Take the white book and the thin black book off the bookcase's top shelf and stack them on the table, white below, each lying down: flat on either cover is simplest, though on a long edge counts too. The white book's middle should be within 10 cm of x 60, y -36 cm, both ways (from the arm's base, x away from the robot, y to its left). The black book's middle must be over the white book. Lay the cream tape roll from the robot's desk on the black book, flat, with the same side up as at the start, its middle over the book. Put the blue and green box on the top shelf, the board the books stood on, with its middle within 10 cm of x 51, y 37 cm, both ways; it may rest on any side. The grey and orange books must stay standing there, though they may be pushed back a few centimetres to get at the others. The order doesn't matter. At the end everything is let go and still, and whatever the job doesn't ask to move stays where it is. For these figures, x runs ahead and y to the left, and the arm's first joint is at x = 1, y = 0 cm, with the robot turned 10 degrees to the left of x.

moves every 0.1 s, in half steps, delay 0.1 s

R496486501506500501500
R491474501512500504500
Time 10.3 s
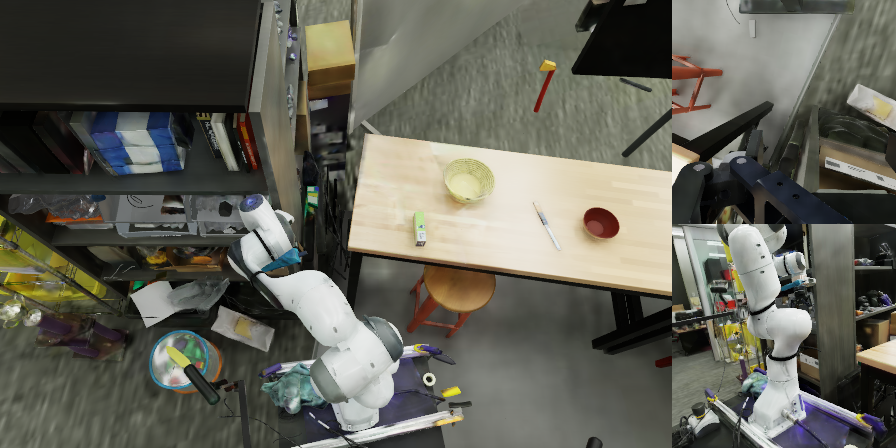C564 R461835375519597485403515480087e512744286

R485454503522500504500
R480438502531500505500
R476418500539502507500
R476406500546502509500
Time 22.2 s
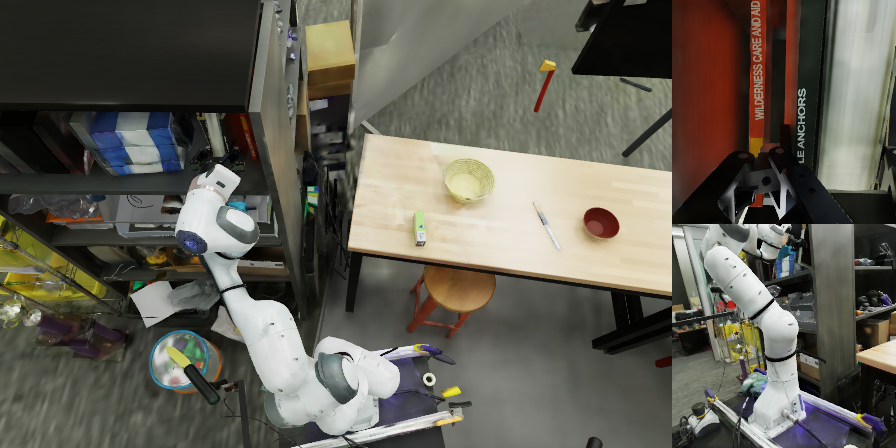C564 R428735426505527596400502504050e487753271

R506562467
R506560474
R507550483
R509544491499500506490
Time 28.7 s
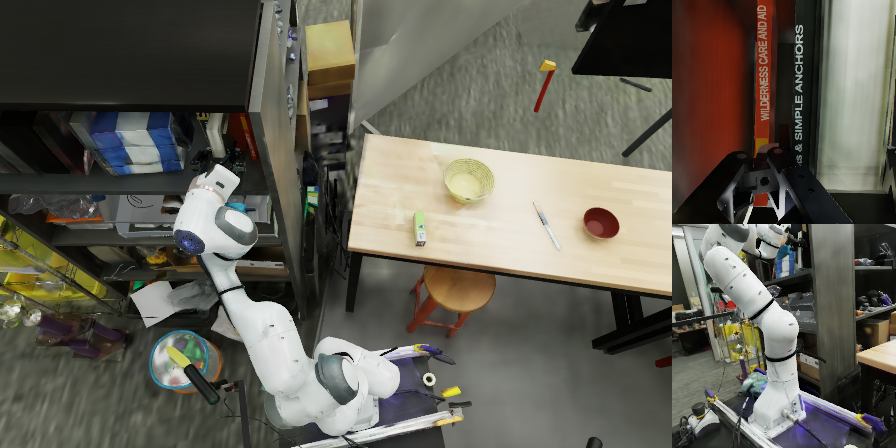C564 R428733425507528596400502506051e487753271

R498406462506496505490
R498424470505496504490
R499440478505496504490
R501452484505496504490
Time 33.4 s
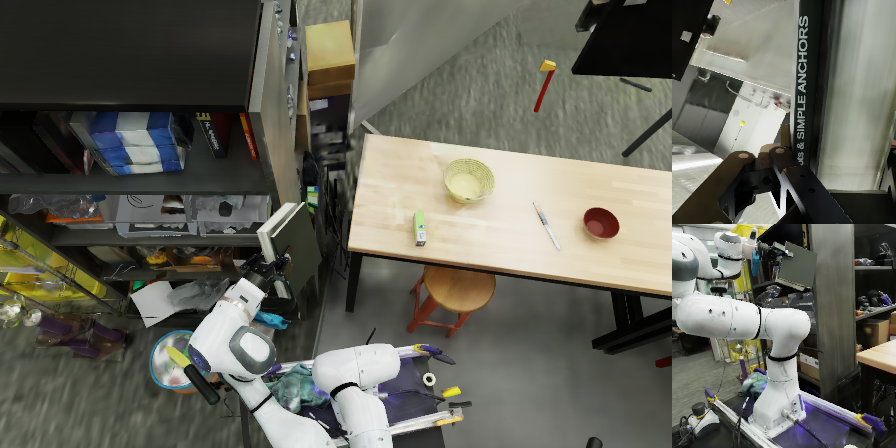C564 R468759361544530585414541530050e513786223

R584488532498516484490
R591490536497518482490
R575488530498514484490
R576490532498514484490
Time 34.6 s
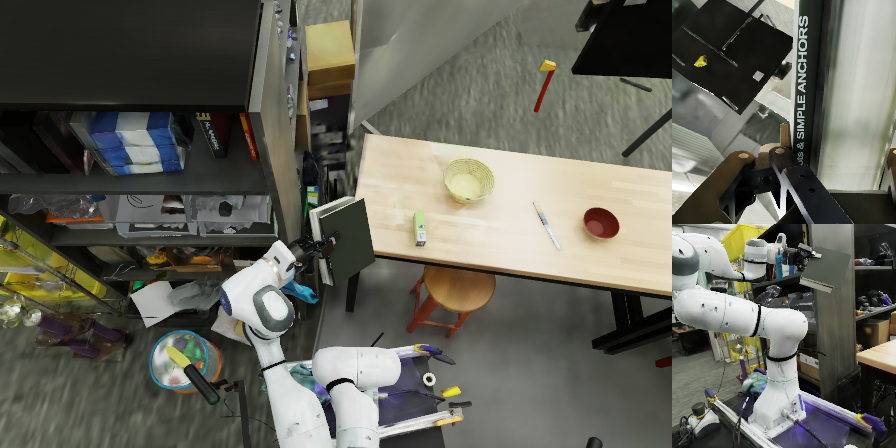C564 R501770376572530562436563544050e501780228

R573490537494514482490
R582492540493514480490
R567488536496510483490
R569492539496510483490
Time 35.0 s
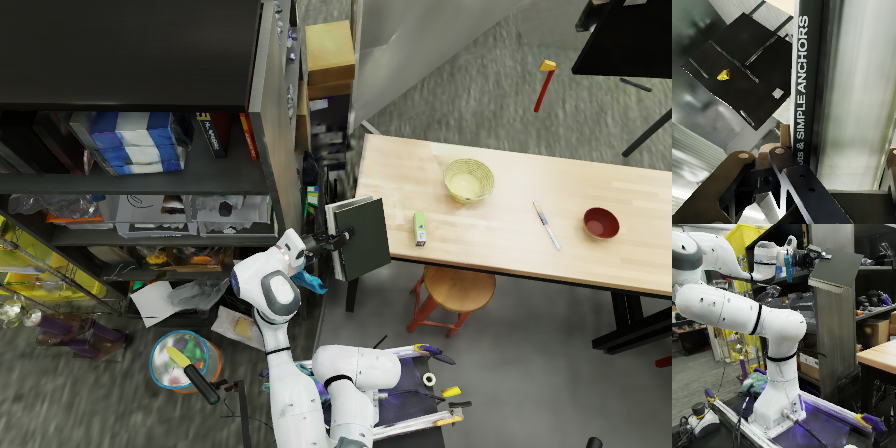C564 R512773380580529553445570546050e496776233

R572492540494512482490
R582494543495514479490
R567490536497510482490
R567494539497512482490
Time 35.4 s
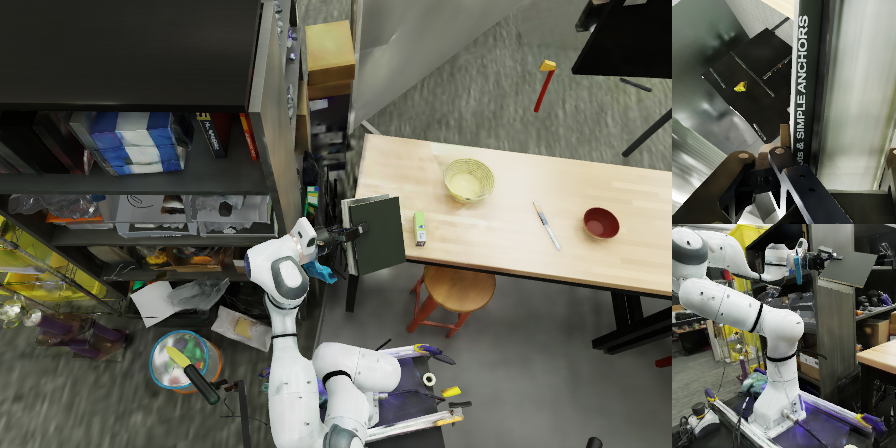C564 R521776385585526545453576545050e491772238

R567494539496512481490
R573496541495516479490
R560492536497512482490
R562492539497512482490
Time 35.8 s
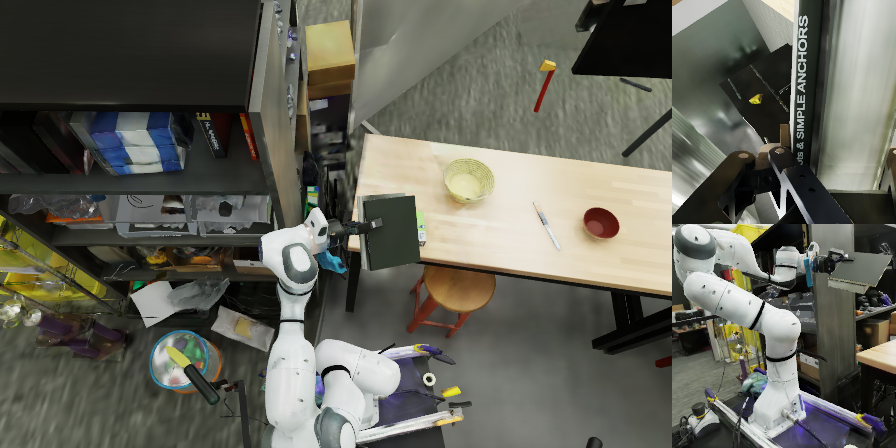C564 R534780390591522534463582544050e485767248

R564490543496512481490
R571488545495514479490
R557484538497512482490
R558492540497508485490
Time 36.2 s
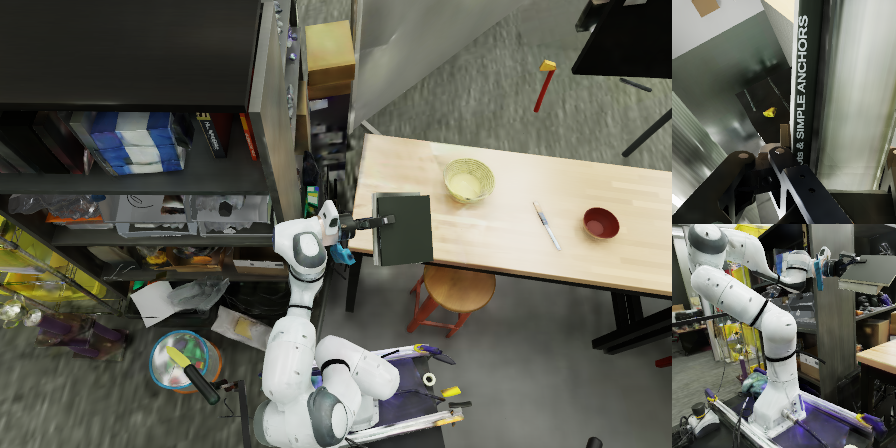C564 R543784394595518526472586542050e481762257

R561496540496506483490
R568502540494506482490
R553496533497504485490
R553504533496500488490
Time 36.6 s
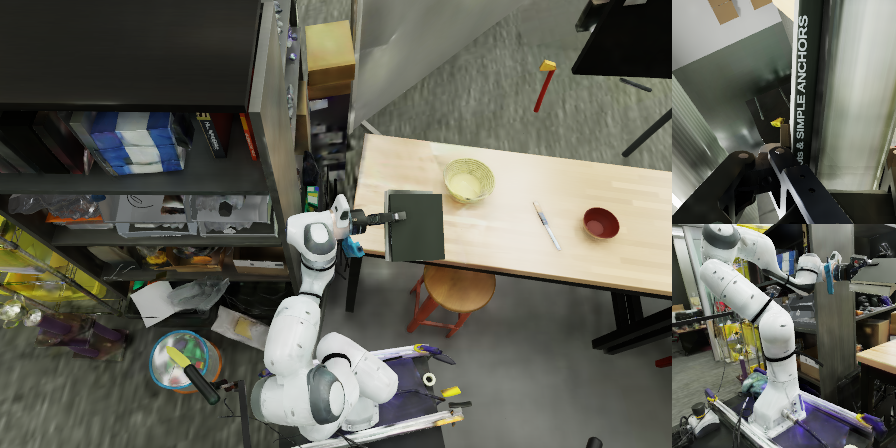C564 R554790399597513519480590538050e479757269

R555508532496494491490
R562516532495492489490
R549508521496494491490
R550518516497492492490
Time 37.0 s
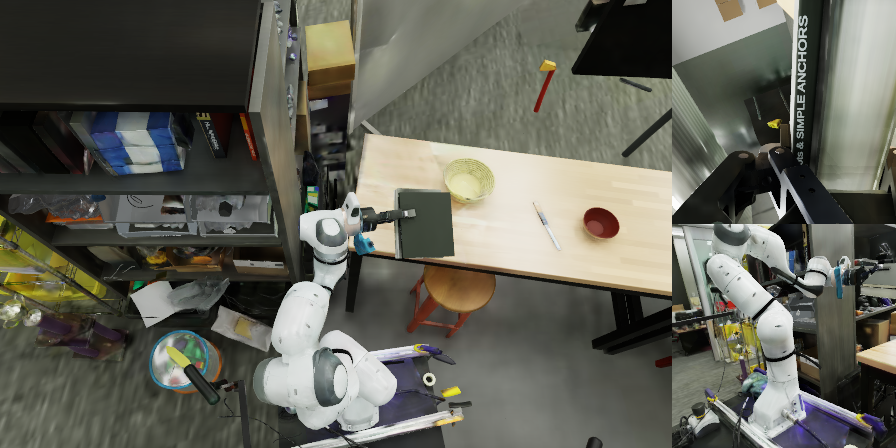C564 R562796404597512519482593533050e481754278

R552526515495488493490
R556534514493484493490
R549524507495486493490
R552526505497486495490
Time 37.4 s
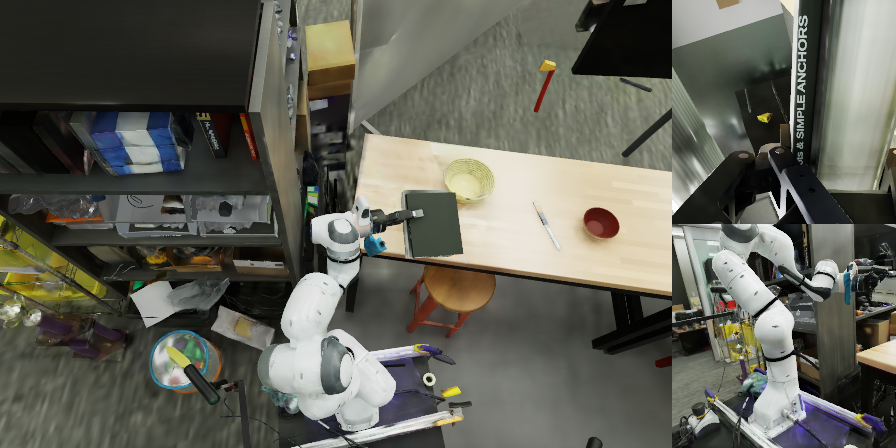C564 R570804407597513523481594527050e484751284

R556530507495486496490
R560536509495484496490
R551526506495488496490
R552530505496488498490
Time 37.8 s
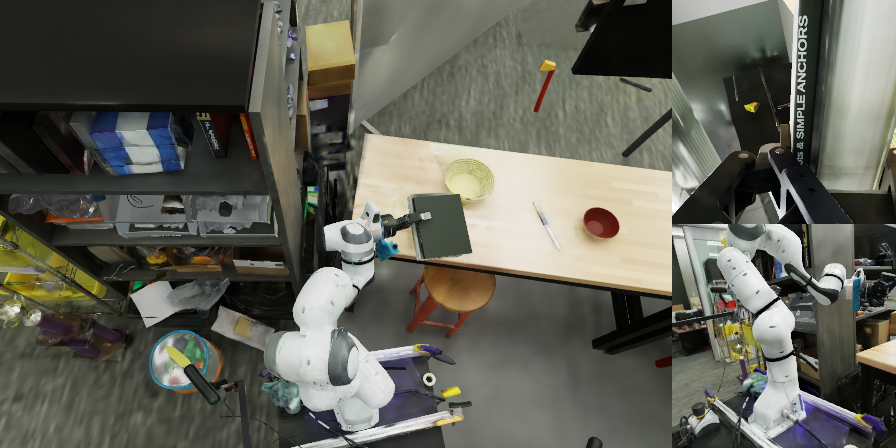C564 R578812409595514529480596521050e487749290

R555532508495486496490
R559538510493484497490
R551528506496488498490
R552532507494488499490
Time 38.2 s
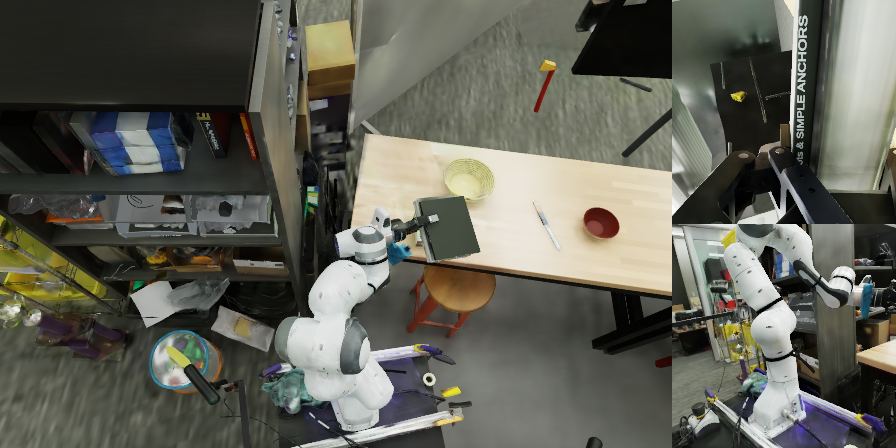C564 R586821411593516534478596515050e494747296

R554532511494486499490
R559536517494484499490
R552522515497488500490
R553526516496488501490
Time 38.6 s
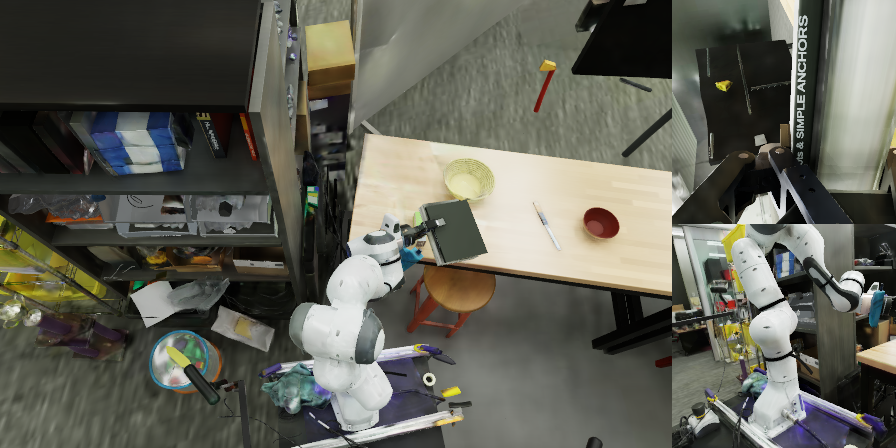C564 R592830412591518538477597509050e501745302

R555530520494486499490
R561536520494484499490
R553526516494488499490
R556530517494488499490
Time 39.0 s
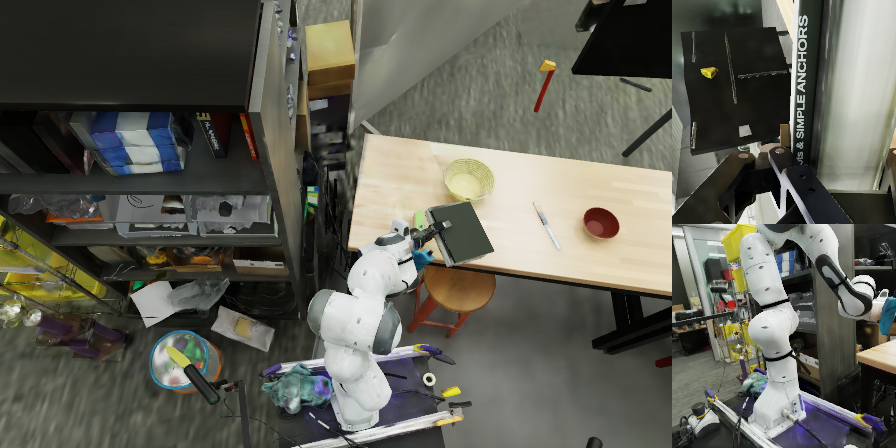C564 R601839414587521544476597502050e512745309

R558532520494488499490
R562538522494486499490
R553526516496488498490
R554532518496490498490
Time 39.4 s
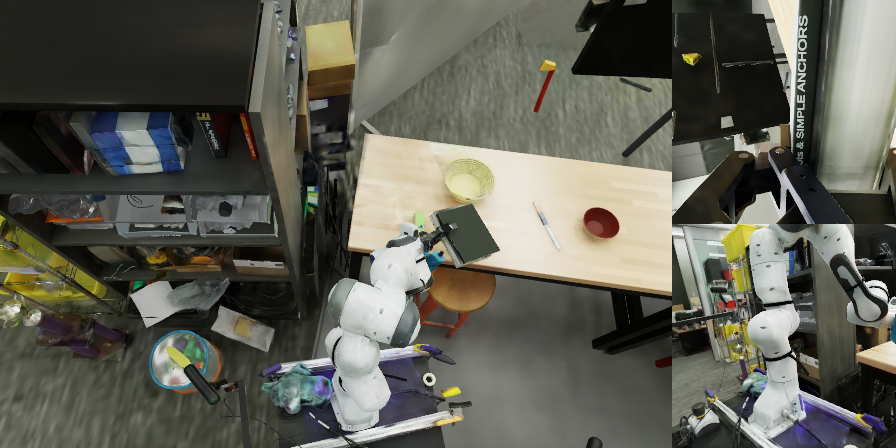C564 R609849417584524548475597495050e524746314

R554534518496490498490
R557540521496488498490
R555550525496488498490
R551554527496490498490
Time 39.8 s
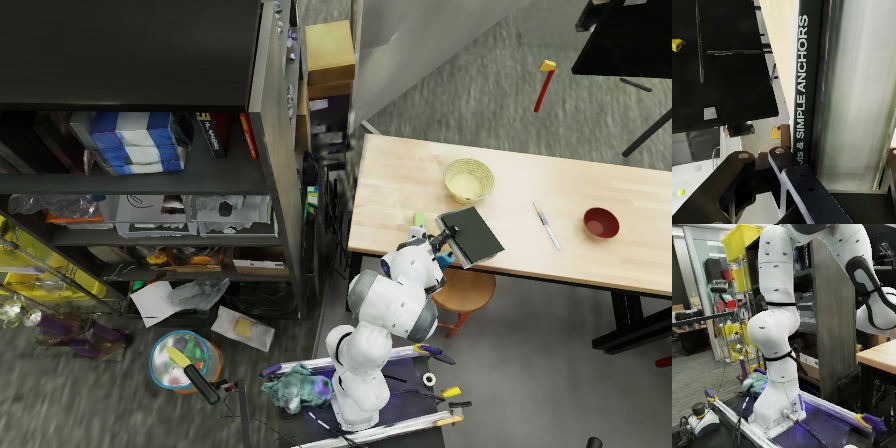C564 R616858419581527552475596489050e535750319

R544552528498492497490
R531544527500494497490
R523532525
R515518521
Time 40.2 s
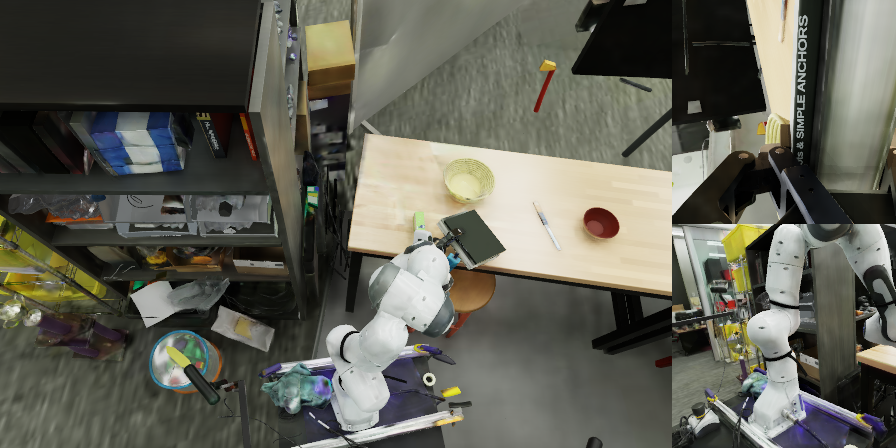C564 R621870422579530554474596486050e547756324

R511506519501498494490
R508492514500498493490
R504486512500496493490
R503482510500496493490
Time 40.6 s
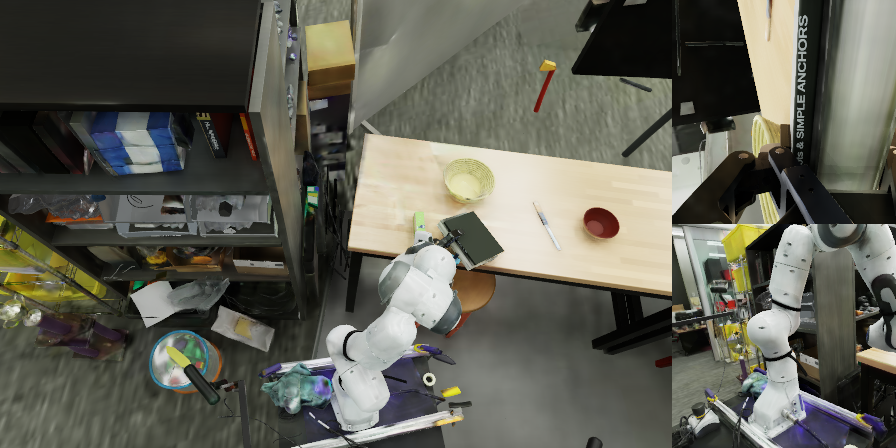C564 R623877424578530554473595486050e553760327

R501482509500496493490
R501482509501498492490
R501484509501498492490
R501488509500498493490
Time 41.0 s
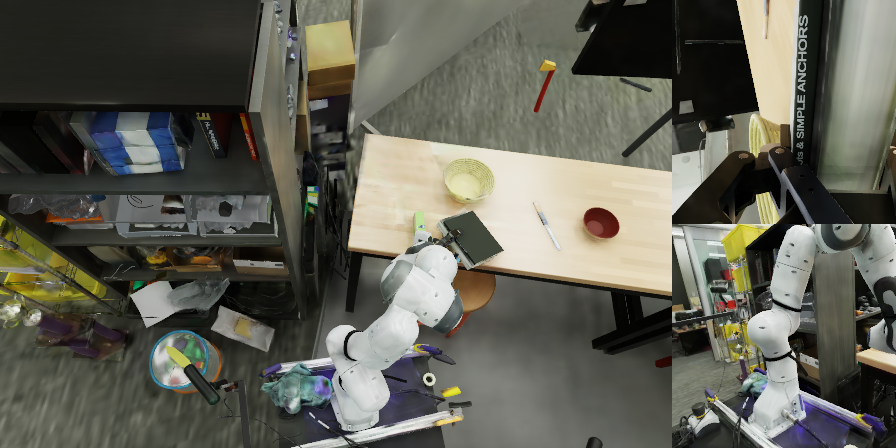C564 R623878426578530554473595486050e555762328

R499488506498498494490
R500486503
R498486501
R497486500
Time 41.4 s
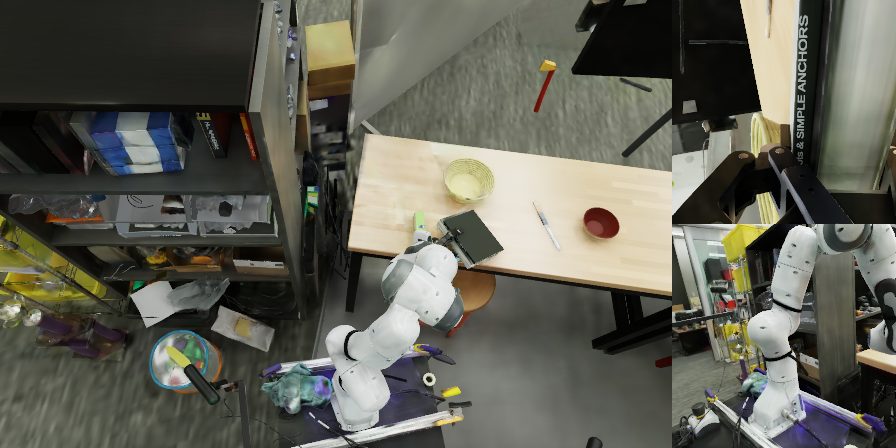C564 R623879427579529554475596487050e555762329

R497486500
R497486500
R497486500
R496486498
R498486497
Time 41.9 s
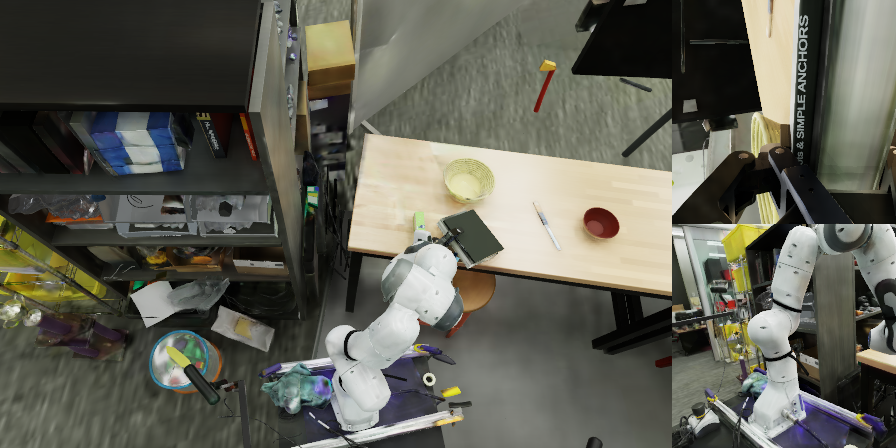C564 R623879427579528554475596486050e555763330

R497486495
R497486495
R497486495
R497488495498498501490
R495488496
R496492498496498505490
R494494499494498509490
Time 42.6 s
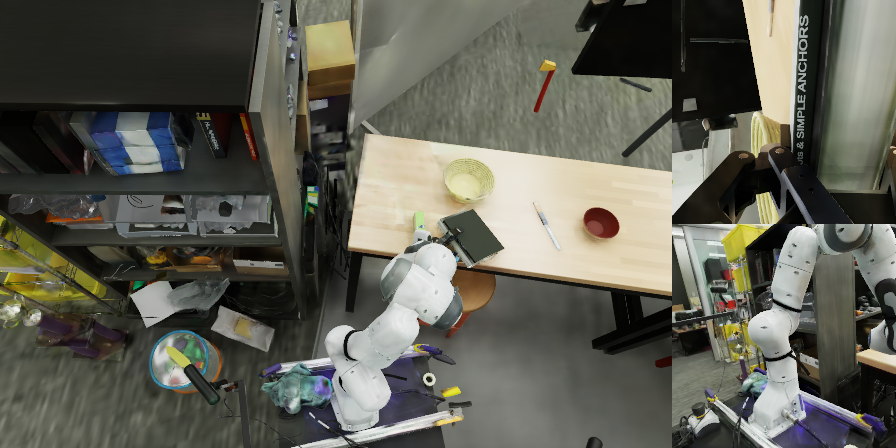C564 R624879427579528555476596486050e555762330

R493498500494498512516
R490502500492500513516
R485506493490500514538
R481512487492502516532
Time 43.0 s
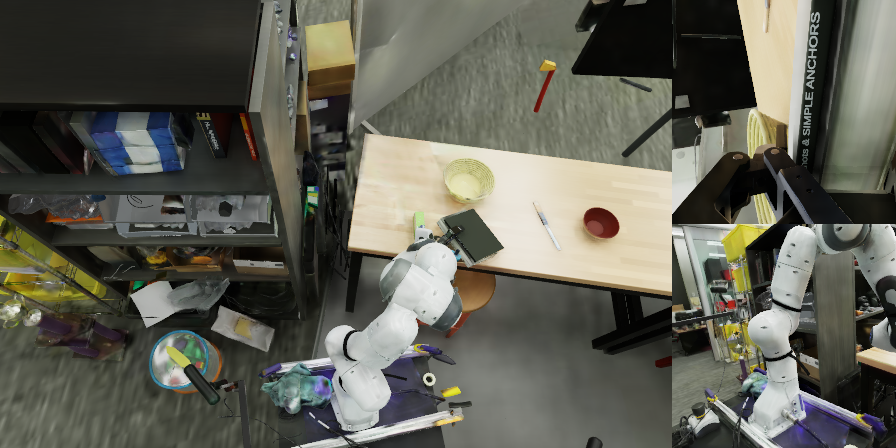C564 R623878428577532555473595483059e554762329

R475516476491504519524
R469520466491504519515
R459520453491504519507
R454518439493504517500
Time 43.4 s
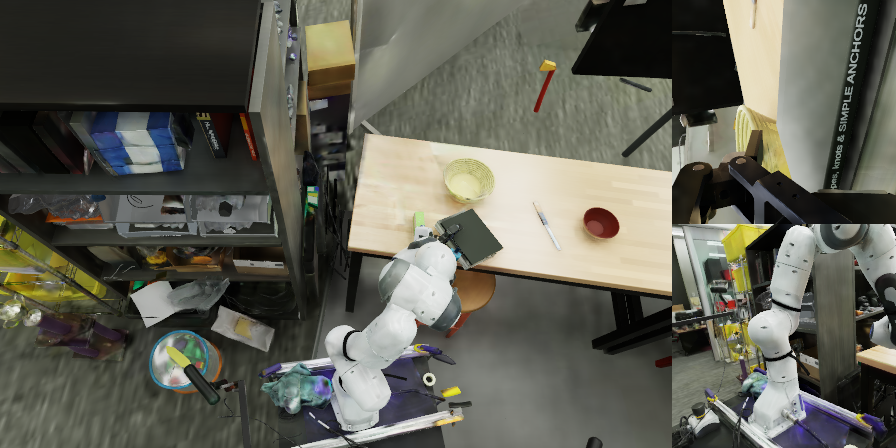C564 R621879428575538554469593479087e553761329

R449512421493508517500
R450506408493510517500
R457496398493518517500
R465486392493524517500
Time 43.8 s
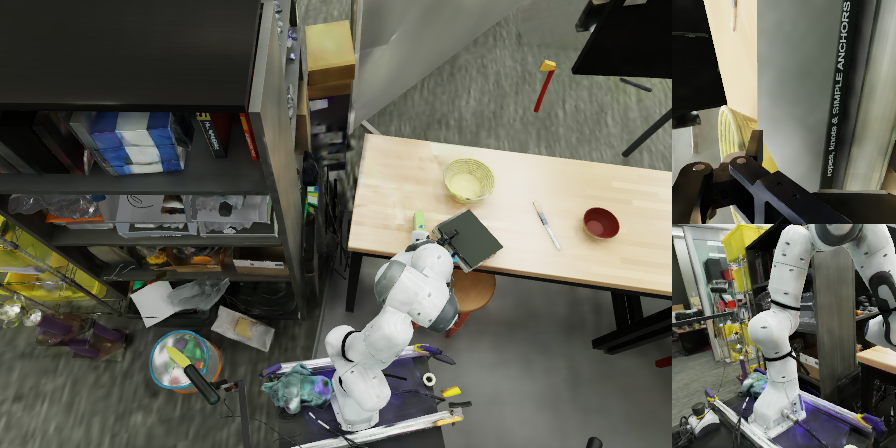C564 R617881423573543553465590475087e550759327

R479476387491534519500
R486476383487542519500
R492476381483546522500
R493480383483550522500
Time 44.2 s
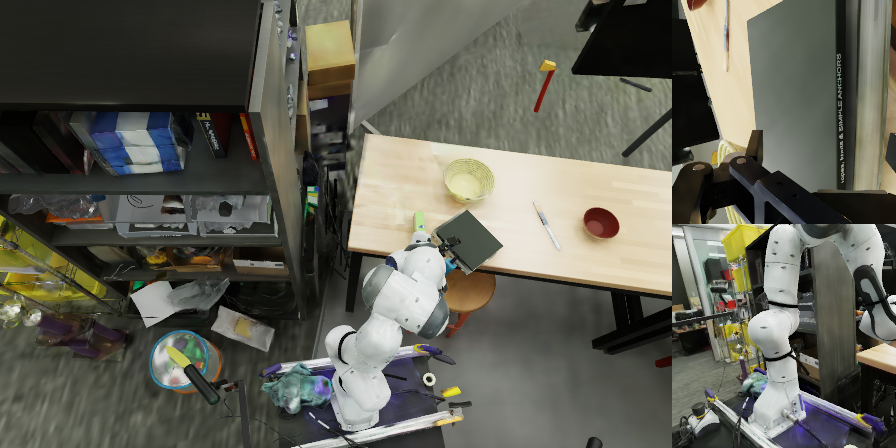C564 R616877412577549541456587478087e542753322

R492484381486550525500
R489490380486550525500
R482496378490550527500
R477502374494548526500
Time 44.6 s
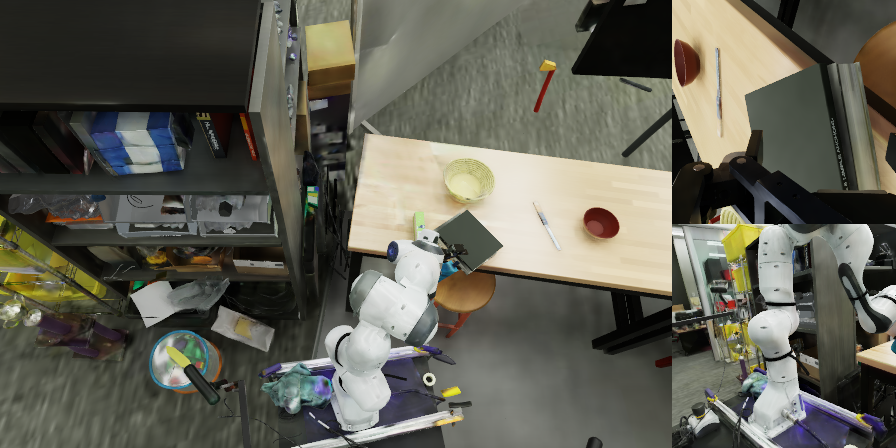C564 R618872398580558517444582484087e534749317

R476508400497536520500
R472512398497534520500
R470518392498538521500
R472518402499534520500
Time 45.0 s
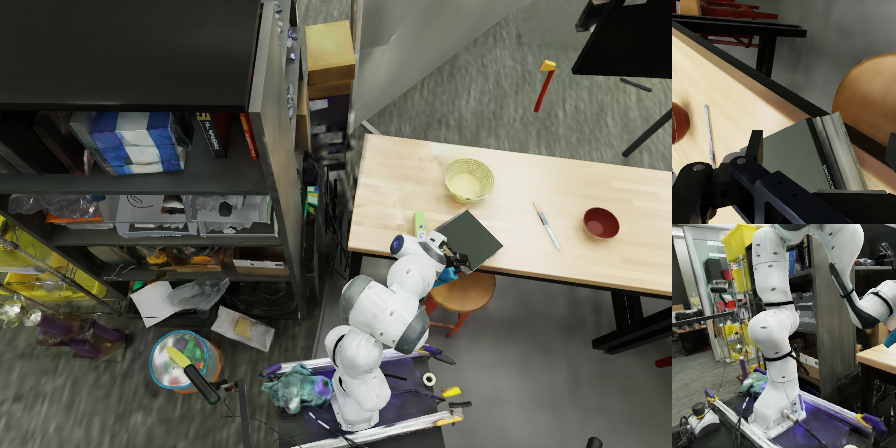C564 R617869384575566498434575496087e528746313

R472516395499536520500
R469516387499540520500
R470516399500534517500
R469514394500536517500
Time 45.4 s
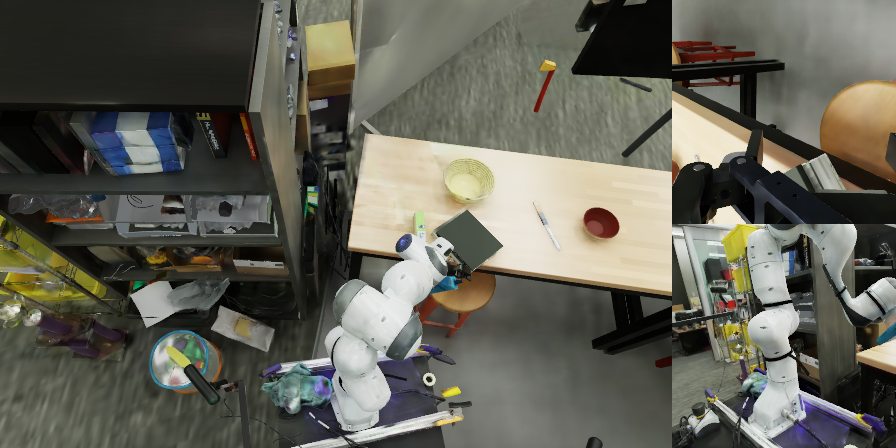C564 R615870372568572486428569508087e523745309

R469514387499540520500
R470516399498536518500
R468516395499536520500
R464518391501536522500
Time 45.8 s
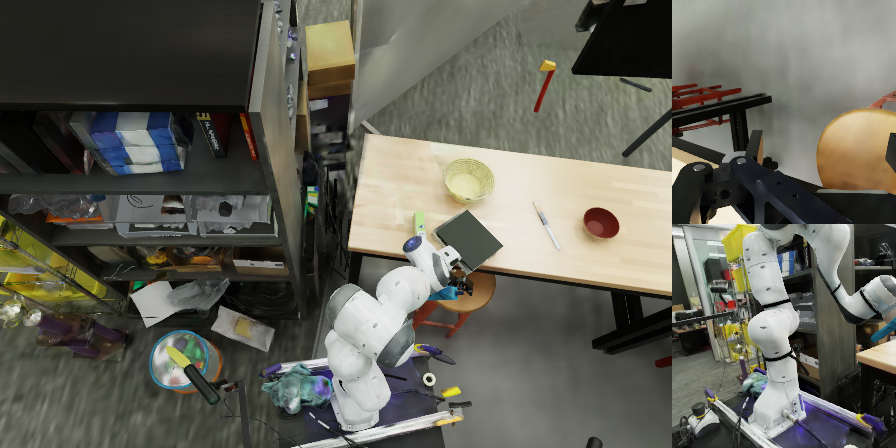C564 R613870360559577476426564521087e519744306

R467518401499532520500
R463522399502528523500
R458528395502526528500
R457528401502522528500
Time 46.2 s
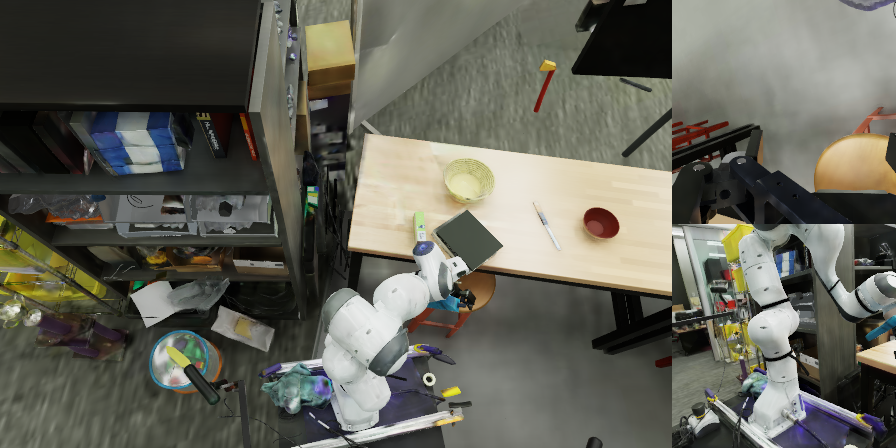C564 R611871349548582469424556533087e516744302

R454532400504518529500
R448536399506516533500
R447538405507512534500
R446540406511510536495
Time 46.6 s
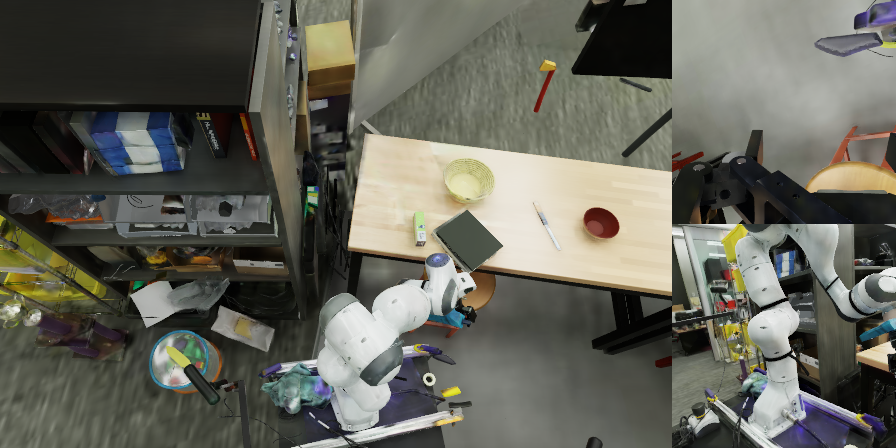C564 R607874336533589467420545540087e514744298

R443542408512510538495
R444542414513508535500
R443544416514508537500
R442544414512508538500
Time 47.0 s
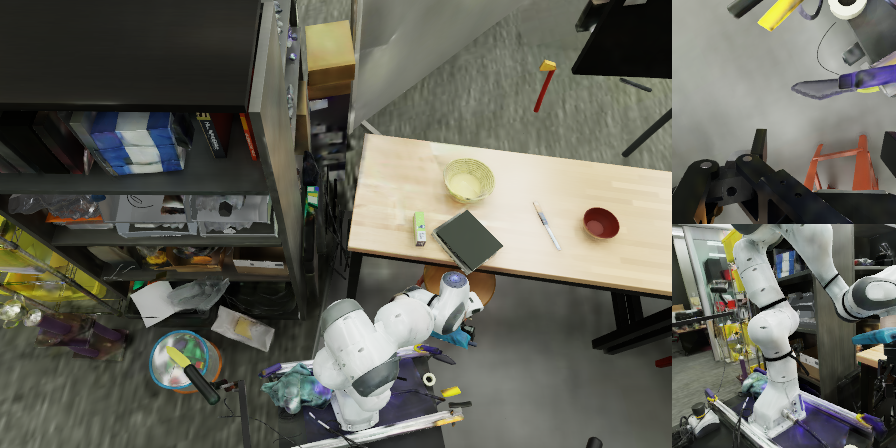C564 R602878323516594471415528544082e513744294

R443542420511510536500
R446538423510510535500
R450534433510510532500
R453532440508508529500
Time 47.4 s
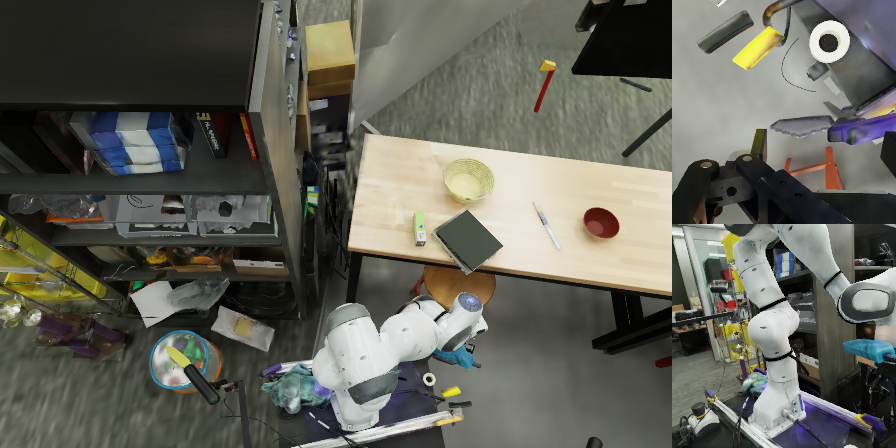C564 R597882312500597476413512547082e514744291

R459530448506508525500
R465526461504508519500
R468526469503508518500
R470524472502508516500
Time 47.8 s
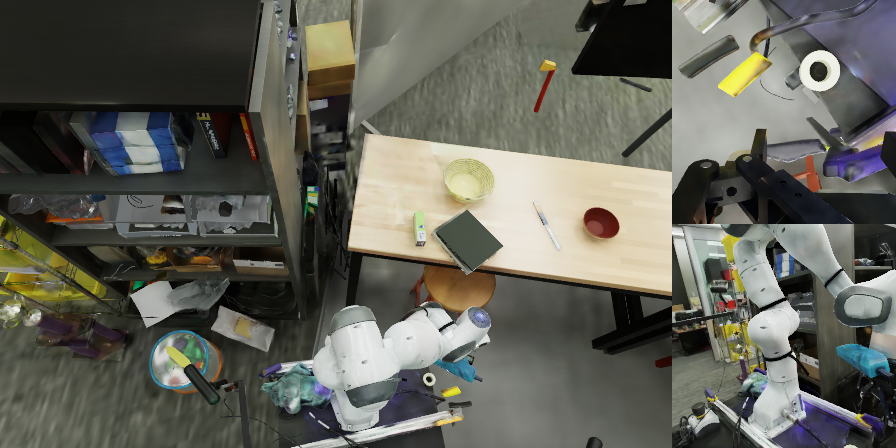C564 R594884306491597479413502549082e515744289

R472522471502508516500
R474522470502508516500
R475520471502508516500
R478520472502508516500
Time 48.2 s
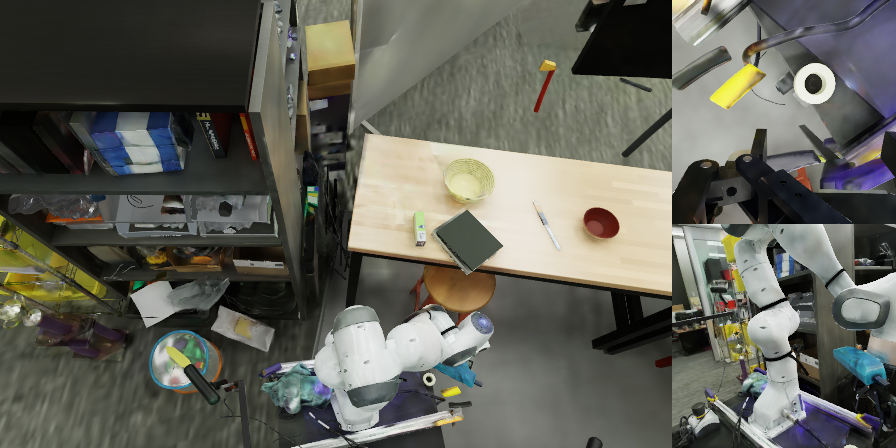C564 R592886303486597481413497549082e516744289

R480518475500508514500
R483516480501508512500
R487514485500506510500
R486512488499506508500
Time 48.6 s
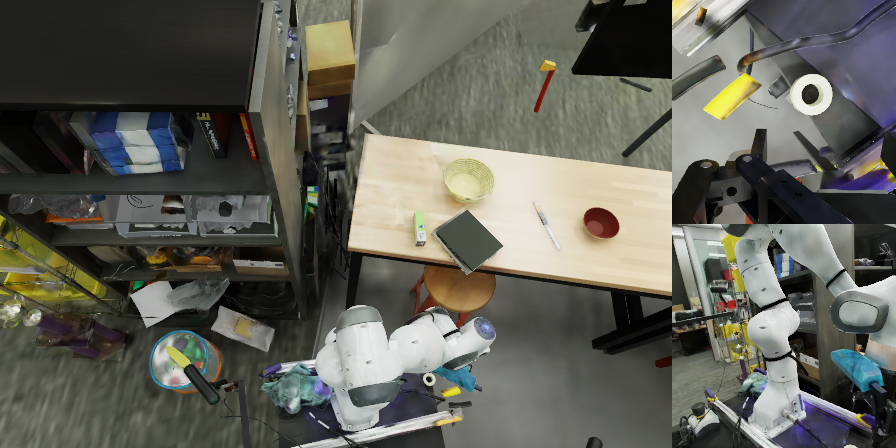C564 R591887301483597482413494549082e517744289

R487510489499506508500
R487510489500508507500
R487510489500508507500
R487510489499508506500
R487510489497508507500
R487510489497506507500
R487510489497506507500
R487510489497506507500
R487510489497506507500
R487510489497506507500
R490510493499506506500
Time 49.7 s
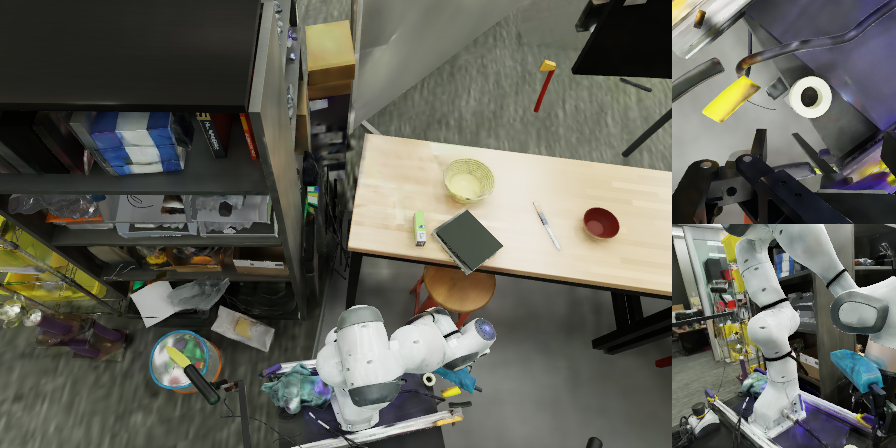C564 R590887300482597482413493549082e517744289

R494506495501506504500
R497504500
hold
hold
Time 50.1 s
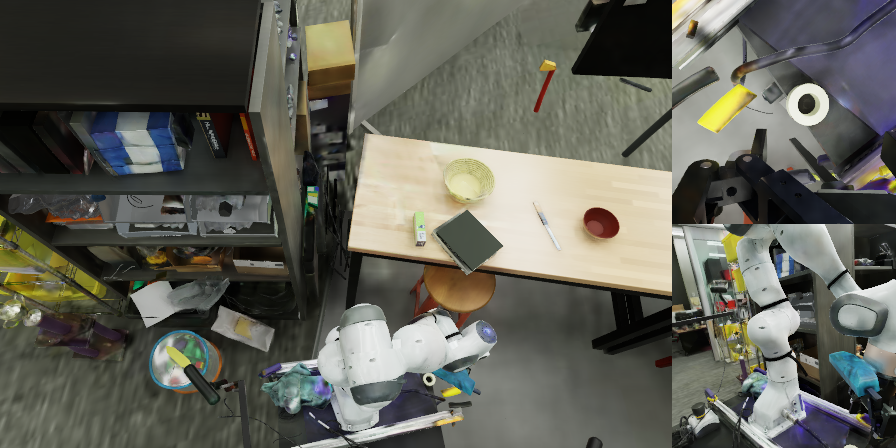C564 R589888299480596482415492552082e519744290

hold
hold
hold
hold
